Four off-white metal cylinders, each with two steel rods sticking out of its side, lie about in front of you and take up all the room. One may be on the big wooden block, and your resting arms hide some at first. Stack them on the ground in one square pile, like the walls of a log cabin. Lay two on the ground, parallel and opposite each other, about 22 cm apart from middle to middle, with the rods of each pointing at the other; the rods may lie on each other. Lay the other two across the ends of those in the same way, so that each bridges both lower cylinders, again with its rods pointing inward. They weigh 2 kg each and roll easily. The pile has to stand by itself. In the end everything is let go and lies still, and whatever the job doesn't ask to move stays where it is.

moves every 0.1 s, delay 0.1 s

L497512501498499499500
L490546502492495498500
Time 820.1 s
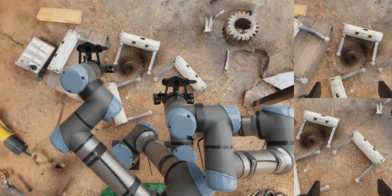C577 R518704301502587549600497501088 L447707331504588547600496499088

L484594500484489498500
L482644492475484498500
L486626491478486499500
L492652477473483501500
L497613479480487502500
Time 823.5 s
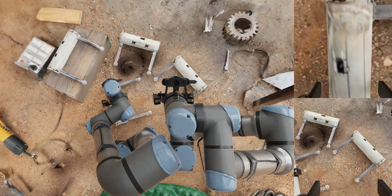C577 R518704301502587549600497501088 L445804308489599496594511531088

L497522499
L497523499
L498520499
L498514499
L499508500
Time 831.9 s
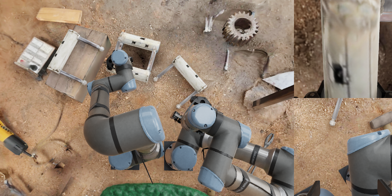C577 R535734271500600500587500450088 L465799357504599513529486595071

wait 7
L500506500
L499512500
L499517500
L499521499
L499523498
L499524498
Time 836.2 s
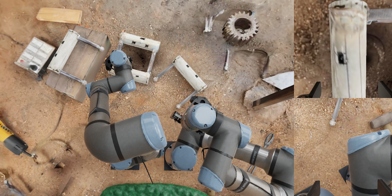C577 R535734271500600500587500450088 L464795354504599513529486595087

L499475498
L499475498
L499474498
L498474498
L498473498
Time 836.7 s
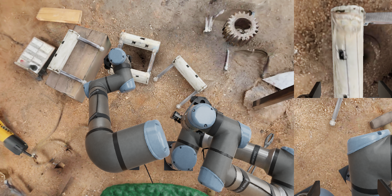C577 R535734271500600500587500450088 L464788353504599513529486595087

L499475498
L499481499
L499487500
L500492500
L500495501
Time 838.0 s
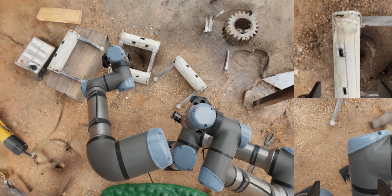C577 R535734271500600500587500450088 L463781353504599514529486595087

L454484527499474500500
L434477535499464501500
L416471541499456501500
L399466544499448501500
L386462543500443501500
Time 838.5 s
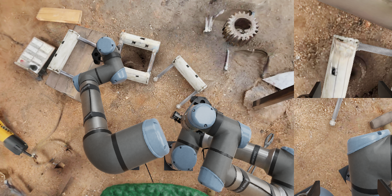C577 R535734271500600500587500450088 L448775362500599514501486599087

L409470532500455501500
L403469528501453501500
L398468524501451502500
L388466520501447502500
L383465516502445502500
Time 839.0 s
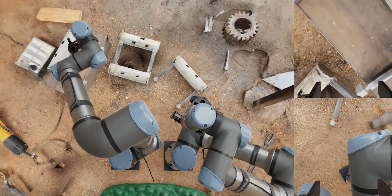C577 R535734271500600500587500450088 L418764372491599512451485586087

L386467510502447502500
L397471504502452502500
L414476500502460502500
L436483498502470502500
L458490498501481501500
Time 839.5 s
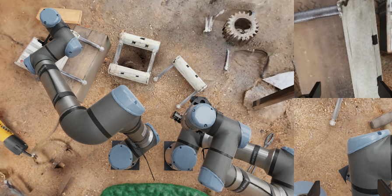C577 R535734271500600500587500450088 L386755375484598508415482550087

L476495498501489501500
L487498499500494500500
L494500499
L497501499
L499502499
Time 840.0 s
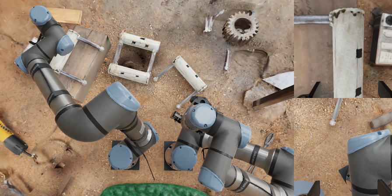C577 R535734271500600500587500450088 L378752375482598507410481539087

L499502499
L499502499
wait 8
R498500502500501500500
R491499507500507500500
R481499517501515500500
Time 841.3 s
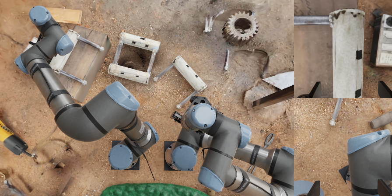C577 R535734271500600500586500450088 L378753374482598506409481538087

R470500530501525500500
R461503546502535500500
R457509564503544500500
R457518582503552500500
R464529599504559500500
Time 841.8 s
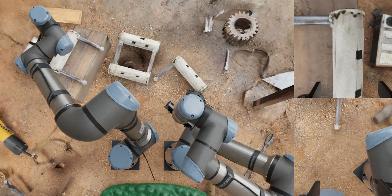C577 R526734281500600502569501428088 L378753374482598506409481538087

R476542613504564500500
R494556624504568500500
R502548598503553500500
R519558599503554500500
R536567598504556500500
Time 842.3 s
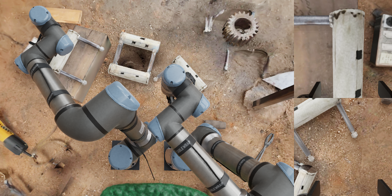C577 R518746312502600505513505401088 L378753374482598506409481538087

R553579600504560500500
R548565578503547500500
R559571572503548500500
R568573563503546500500
R575577556504546500500
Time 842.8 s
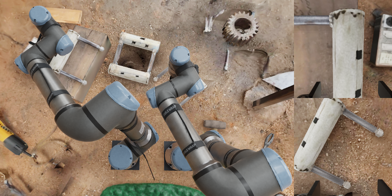C577 R531766339505600506460508409088 L378753374482598506409481538087

R576575547504544499500
R569566536503538499500
R554551524502528499500
R536534514501518500500
R522520507501511500500
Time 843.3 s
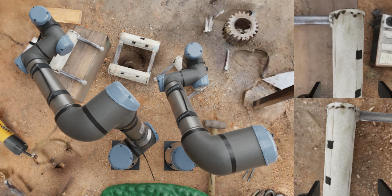C577 R551786353508599507426511433088 L378753374482598506409481538087

R512510503501506500500
R506505501
R503502501
hold
hold
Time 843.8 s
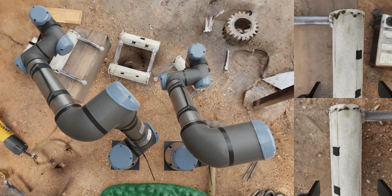C577 R555790354509599507422511439088 L378753374482598506410481538087

hold
L499506501
L498512502500500499500
L497517502500500498500
L496523503
L495525502499501497500
L495526502499501497500
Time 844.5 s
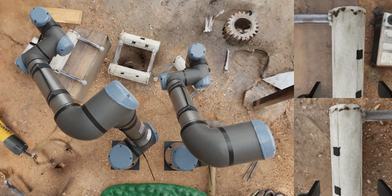C577 R555790354509599507422511439088 L377756375483598507409482538087

L495524502499501497500
L496524501
L496525501
L496525501
L496526501
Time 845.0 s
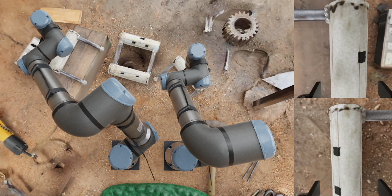C577 R555790354509599507422511439088 L376762376486599506409484539087

L496526501
L496526500
L496527500
L496527500
L496527500
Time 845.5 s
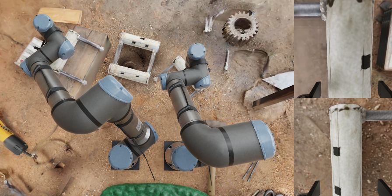C577 R555790354509599507422511439088 L375769376486599506409484539087

L496526501
L497520500
L498514500
L498506499499499500460
L499500499499499500460
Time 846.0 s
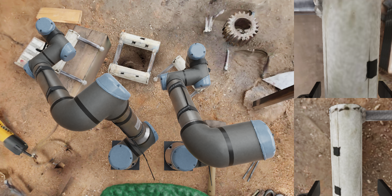C577 R555790354509599507422511439088 L374775377486599506409484539087

L499496499499499500460
L499493499
L499492500500500500460
L499490500500500500460
L499484501501500500460
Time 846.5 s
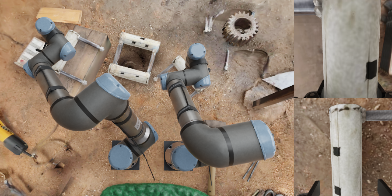C577 R555790354509599507422511439088 L374775376486599505409486539072

L498479501501500500460
L498475501
L498473501
L498471501
L498471501
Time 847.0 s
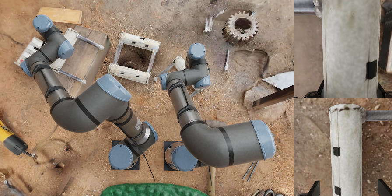C577 R555790354509599507422511439088 L374770376487599505409486539072

L498471501
L498475501
L498475501
L498475501
L498473501
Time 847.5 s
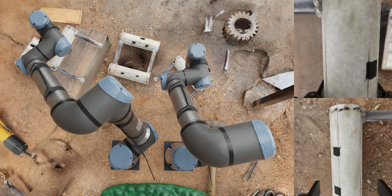C577 R555790354509599507422511439088 L374763376487599505409486539072

L498472501
L498471501
L498471501
L498471501
L498475501
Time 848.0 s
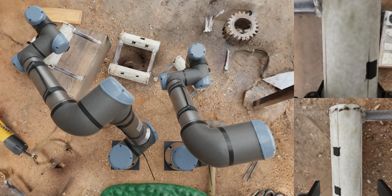C577 R555790354509599507422511439088 L374757376487599505409486539072

L498481501
L498486500
L498491500
L498493500
L498494500
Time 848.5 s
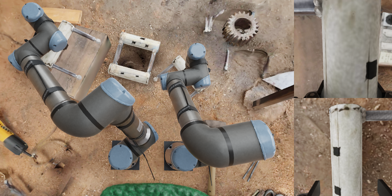C577 R555790354509599507422511439088 L374752376487599505409486539072

L498495501
L498495501
L498496501
L498497501
L499497500
L499497500
L499498500
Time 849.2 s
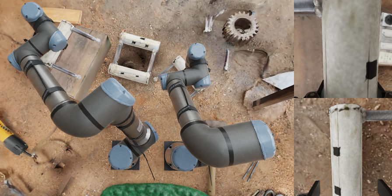C577 R555790354509599507422511439088 L374751376487599505409486539072

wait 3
L509502505
L534511516500498499490
L571524529500497498490
L613539540499495497490
L600536533499495497490
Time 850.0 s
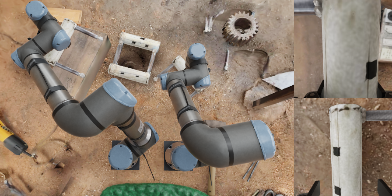C577 R555790354509599507422511439088 L381753380487599506408485538072

L625545533499494497490
L594534522499495498490
L615540519499495497490
L626543514498494497490
L603536509498495498490
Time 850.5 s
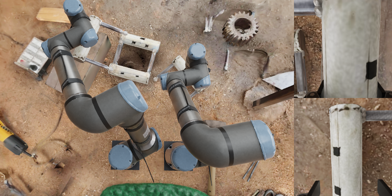C577 R555790354509599507422511439088 L414763390489599505406488532072

L602536504498495498490
L580529500498496498490
L557522498498497499490
L537515497
L521510498
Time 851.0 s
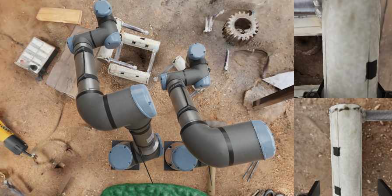C577 R555790354509599507422511439088 L441772392491600504405490528072

L511507498
L505505498
L503505498
L502504498
L502504498
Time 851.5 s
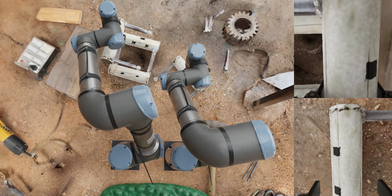C577 R555790354509599507422511439088 L445773392491600503404490528072

L501504499
L501504499
L501504499
L501504499
L501504499
L501503499
L501502499
L501502499
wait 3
R501506500 L500506499
R501512500 L500512499
R502518500 L500517499
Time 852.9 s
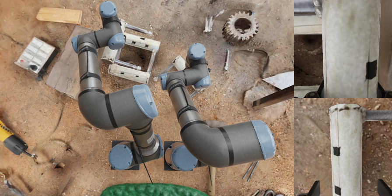C577 R555790354509599507422512439088 L445774392491600502404491528072

R503523500 L500521499501501501490
R503525500 L500523499
R503525500 L500524499
R503523500 L500522499
R503523500 L500516500
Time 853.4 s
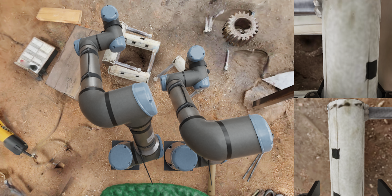C577 R555796355509599508422512439088 L445781391490599503405490528072

R503523500 L500510500
R503524500 L500505500
R503525501 L500502500
R502521500
R502520500 L499506500
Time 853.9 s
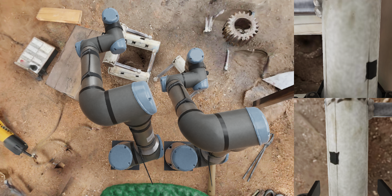C577 R556803355509599508422512439088 L445784391490599503405490528072

R502518500 L499512500
R502518500 L499517500
R502517500 L500521500
R502517500 L500523500
R502517500 L500524500
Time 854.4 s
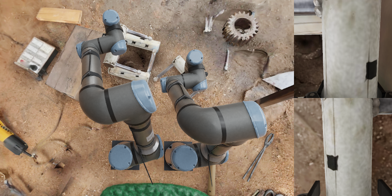C577 R557808355509599508422512439088 L445787391490599503405490528072

R502516500 L500522500
R502512500 L500516500
R501507500 L500510500
R501502500500499500460 L499505500500499500516
R501497499500499500460 L499502500500499500516
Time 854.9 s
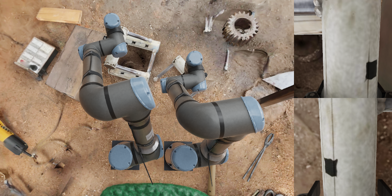C577 R557811356509599508422512439088 L445793391490599503405490528072

R501494499500499500460 L499501500500499500516
R501492499 L500500500500500500516
R501491499499500500460 L500500500500500500516
R500489500500500500460
R500485502500500500460 L501494499
